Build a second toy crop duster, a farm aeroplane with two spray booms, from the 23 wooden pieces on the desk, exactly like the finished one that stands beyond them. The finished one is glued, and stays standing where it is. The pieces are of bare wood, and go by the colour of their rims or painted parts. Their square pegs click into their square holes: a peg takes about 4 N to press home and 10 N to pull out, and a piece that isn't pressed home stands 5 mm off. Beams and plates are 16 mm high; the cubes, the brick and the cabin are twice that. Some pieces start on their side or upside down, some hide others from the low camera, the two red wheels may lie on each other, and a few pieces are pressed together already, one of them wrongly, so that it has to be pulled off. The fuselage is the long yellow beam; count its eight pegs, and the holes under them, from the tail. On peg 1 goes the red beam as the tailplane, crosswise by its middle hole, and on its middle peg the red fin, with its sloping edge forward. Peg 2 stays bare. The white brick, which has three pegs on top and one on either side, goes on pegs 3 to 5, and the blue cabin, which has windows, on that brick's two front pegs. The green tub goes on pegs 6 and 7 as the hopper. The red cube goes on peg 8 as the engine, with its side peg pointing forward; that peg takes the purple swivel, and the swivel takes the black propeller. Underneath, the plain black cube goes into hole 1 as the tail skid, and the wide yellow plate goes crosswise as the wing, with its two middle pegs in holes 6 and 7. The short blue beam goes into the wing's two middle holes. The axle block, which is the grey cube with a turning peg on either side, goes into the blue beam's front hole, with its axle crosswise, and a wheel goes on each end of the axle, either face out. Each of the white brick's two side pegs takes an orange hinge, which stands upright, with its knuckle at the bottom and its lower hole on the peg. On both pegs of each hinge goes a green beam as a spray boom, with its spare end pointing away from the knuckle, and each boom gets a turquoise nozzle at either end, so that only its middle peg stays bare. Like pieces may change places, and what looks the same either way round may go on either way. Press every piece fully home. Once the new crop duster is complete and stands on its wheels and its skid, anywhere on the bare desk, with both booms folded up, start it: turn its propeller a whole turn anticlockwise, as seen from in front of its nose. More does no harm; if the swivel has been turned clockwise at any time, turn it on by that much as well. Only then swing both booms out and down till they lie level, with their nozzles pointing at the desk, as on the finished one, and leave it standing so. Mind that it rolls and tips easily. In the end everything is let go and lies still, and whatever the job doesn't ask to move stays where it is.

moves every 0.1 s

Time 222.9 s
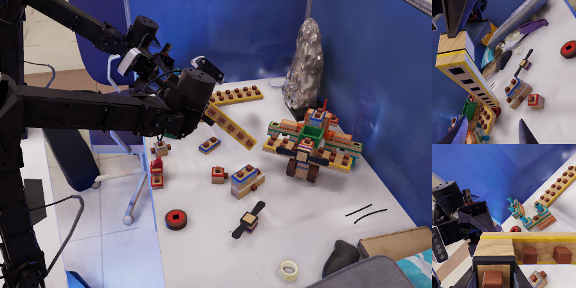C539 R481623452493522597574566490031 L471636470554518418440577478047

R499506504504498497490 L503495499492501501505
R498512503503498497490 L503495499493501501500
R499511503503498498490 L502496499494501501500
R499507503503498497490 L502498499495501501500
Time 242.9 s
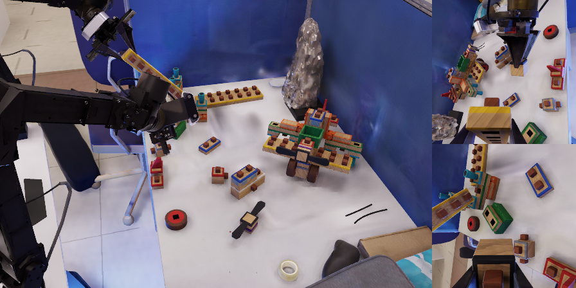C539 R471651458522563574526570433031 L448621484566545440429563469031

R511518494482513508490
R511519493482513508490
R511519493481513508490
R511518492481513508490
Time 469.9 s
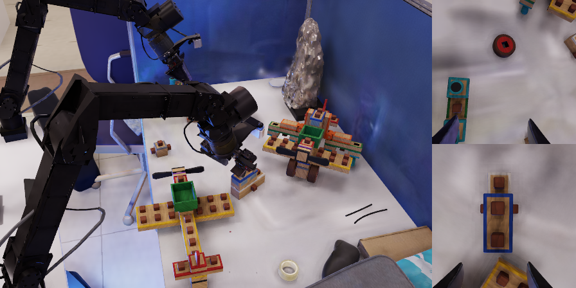C539 R511666429527593525568500426055 L483651504556581482504476403060

R503498502 L502518519515502506500
R503498502 L502516514511501504495
R503498501 L502514511509501503495
R502498501 L502514510508501503500
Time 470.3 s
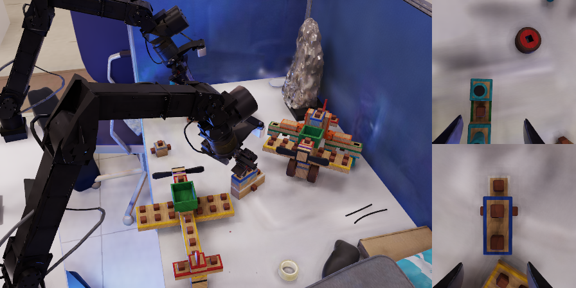C539 R511666429527593526568500426055 L484656509553584492503489401054

L501513508507501503500
L502510506505501502500
L502508506505500501500
L502507505504500501500
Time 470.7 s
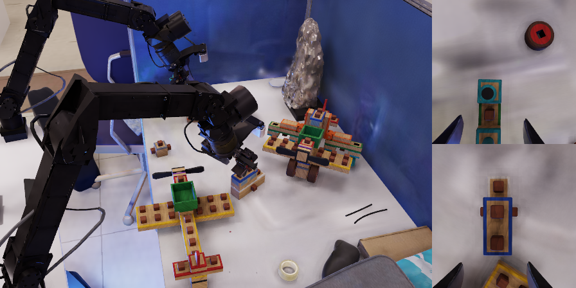C539 R511666429528593526568500426055 L485660511551586497502495400054

L501508505504500501500
L501510504504501502500
L500508504504500502500
L500505502
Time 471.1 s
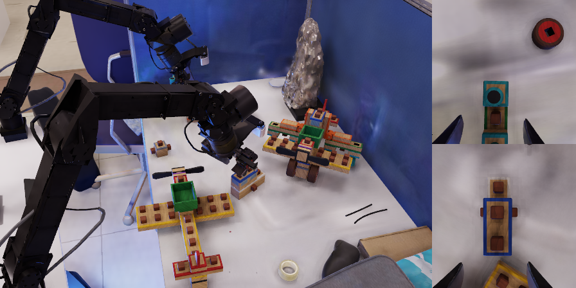C539 R512666429528593526568500426055 L485662513550586500502499400054

hold
hold
hold
hold
hold
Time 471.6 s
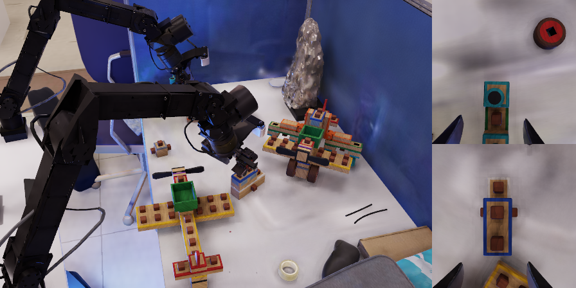C539 R512666429528593526568500426055 L485662513550586501502500400054

hold
hold
hold
R503511502
R505519504
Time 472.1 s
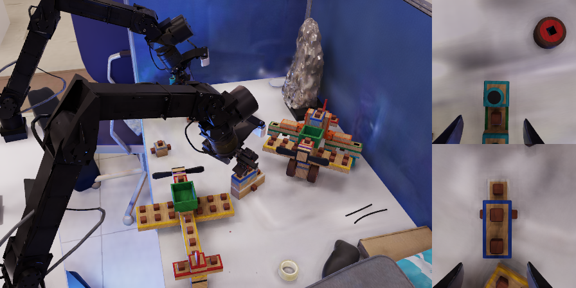C539 R512666429528592526568500426055 L485663513550587501502500400054

R505521504
R503518503
R503514503
R503514502
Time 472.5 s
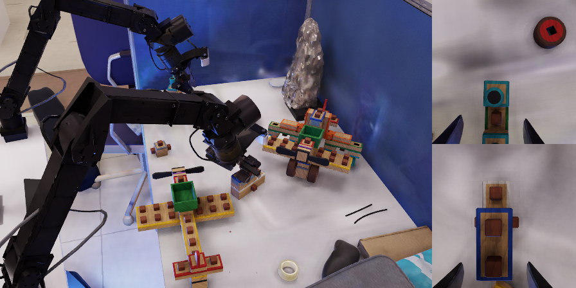C539 R514673431528592526567500426055 L485663513550587501502500400054

R502512502
R501511502
R501509501
R501509501
